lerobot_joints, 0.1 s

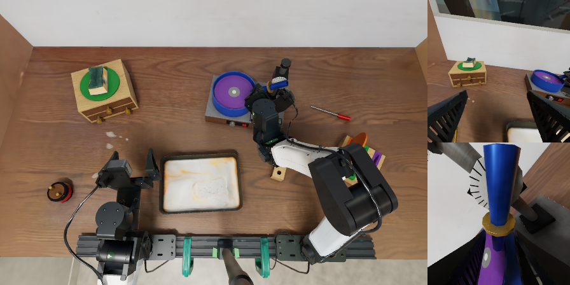R joints 26 109 48 41 29 60, 475 -116 130, 95 -9 -29, -28 -62 -73, 46. L joints -4 0 2 -6 -6 -7, 242 254 191, 100 5 -7, 6 -99 11, 94. Camera 64 35 786, 34 0 -94, 0 -100 0
{"right_j1.pos": 25.9, "right_j2.pos": 108.8, "right_j3.pos": 48.0, "right_j4.pos": 41.2, "right_j5.pos": 28.9, "right_j6.pos": 60.4, "right_grip.pos": 48, "left_j1.pos": -4.3, "left_j2.pos": 0.3, "left_j3.pos": 2.1, "left_j4.pos": -5.9, "left_j5.pos": -5.9, "left_j6.pos": -6.9, "left_grip.pos": 99}

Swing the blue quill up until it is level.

{"right_j1.pos": 25.7, "right_j2.pos": 109.8, "right_j3.pos": 49.3, "right_j4.pos": 42.0, "right_j5.pos": 28.5, "right_j6.pos": 60.9, "right_grip.pos": 46, "left_j1.pos": -4.3, "left_j2.pos": 0.3, "left_j3.pos": 2.1, "left_j4.pos": -5.9, "left_j5.pos": -5.9, "left_j6.pos": -6.9, "left_grip.pos": 99}
